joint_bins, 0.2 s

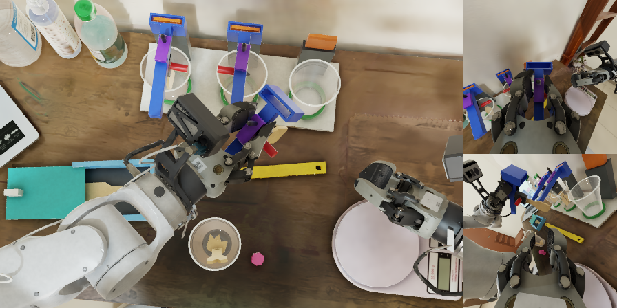R joints -94 -30 75 -102 9 -40 31, 349 -172 189, 36 92 -15, 59 -35 -73, 24. L joints 71 -53 -39 -127 55 22 -18, 393 -15 280, 75 -64 -17, -63 -77 12, 19. Camera 227 -1 1007, 16 2 -99, 14 -99 0

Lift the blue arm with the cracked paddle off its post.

129 128 129 131 125 126 128 51 116 112 134 131 139 149 102 0
